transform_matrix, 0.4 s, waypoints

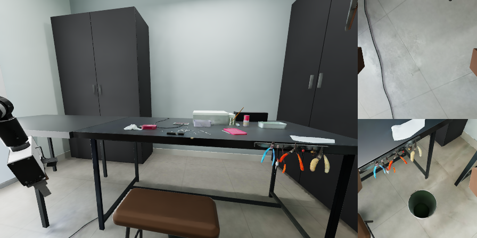R 373 -398 379, 53 -55 -64, -72 -70 0, 74. L 492 470 -85, 28 4 -96, -64 -74 -21, 74. Base. Head 0 10. Camera 108 0 213, 99 0 -16, 0 -100 0
right matrix: 0.450 -0.715 0.534 0.373 -0.458 -0.699 -0.550 -0.398 0.767 0.003 -0.642 0.379; gripper: 0.074
left matrix: 0.717 -0.639 0.280 0.492 -0.673 -0.739 0.036 0.470 0.184 -0.214 -0.959 -0.085; gripper: 0.074
base: 0.000 0.000 0.000
head: 0.000 0.170

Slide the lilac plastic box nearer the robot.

right matrix: 0.450 -0.716 0.534 0.374 -0.459 -0.698 -0.549 -0.398 0.766 0.002 -0.643 0.379
base: 0.019 0.006 0.030
